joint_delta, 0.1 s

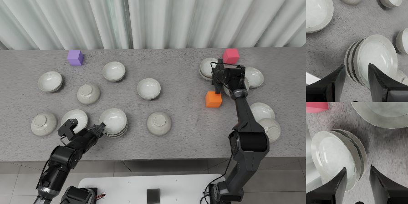R joints -1 110 -98 3 49 89, 511 -312 75, 53 -2 -85, -85 4 -53, 32. L joints -18 51 -44 0 46 -60, 240 217 116, 63 -17 -76, 44 -73 52, 33. Camera 0 5 850, 44 -2 -90, -3 -100 0

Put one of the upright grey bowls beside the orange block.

R500503500501490498501 L500500500500500500499
